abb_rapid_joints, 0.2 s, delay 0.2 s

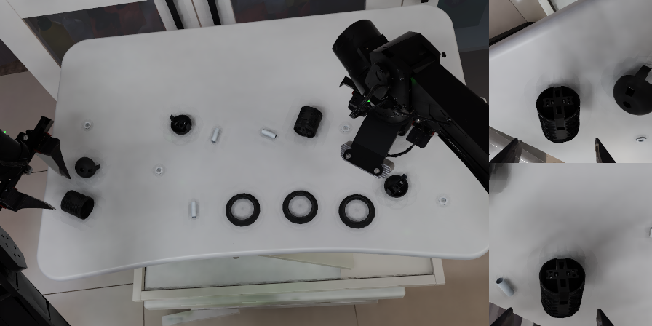R joints 34 124 120 -72 18 -114, 423 -102 61, 27 -19 -94, 56 83 -1, 55. L joints 30 113 105 -88 12 -35, 306 434 64, -12 -32 -94, 93 -37 1, 53. Camera 0 11 849, 40 14 -90, 5 -99 -13
T_ROB_R: MoveAbsJ [33.8,124.4,119.7,-72.3,17.8,-114.1], vmax, fine, tool0;
T_ROB_R: g_MoveTo 54.8;
T_ROB_L: MoveAbsJ [30.0,113.1,104.9,-88.0,12.1,-34.7], vmax, fine, tool0;
T_ROB_L: g_MoveTo 52.9;

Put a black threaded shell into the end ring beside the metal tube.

T_ROB_R: MoveAbsJ [33.8,124.4,119.7,-72.3,17.9,-114.2], vmax, fine, tool0;
T_ROB_R: g_MoveTo 55.4;
T_ROB_L: MoveAbsJ [29.7,112.8,102.6,-85.4,12.0,-34.7], vmax, fine, tool0;
T_ROB_L: g_MoveTo 52.1;
